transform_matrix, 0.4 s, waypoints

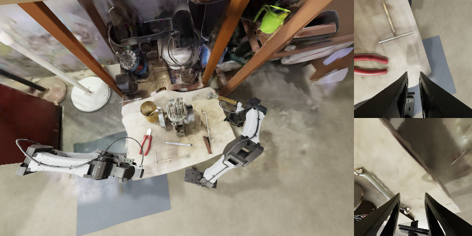R 395 -427 68, -3 22 -97, -25 -95 -21, 48. L -15 93 104, -11 -32 -94, -99 -5 13, 25. Camera 136 -127 877, 25 5 -97, 20 -98 0
right matrix: 0.968 -0.251 -0.031 0.395 -0.238 -0.946 0.222 -0.427 -0.085 -0.207 -0.975 0.068; gripper: 0.048
left matrix: 0.088 -0.991 -0.105 -0.015 -0.945 -0.050 -0.322 0.093 0.314 0.128 -0.941 0.104; gripper: 0.025

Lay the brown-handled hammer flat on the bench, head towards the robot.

right matrix: 0.864 -0.501 0.043 0.433 -0.495 -0.832 0.249 -0.415 -0.089 -0.236 -0.968 0.067
left matrix: -0.090 -0.994 -0.061 -0.037 -0.956 0.103 -0.275 0.149 0.280 0.033 -0.960 0.129
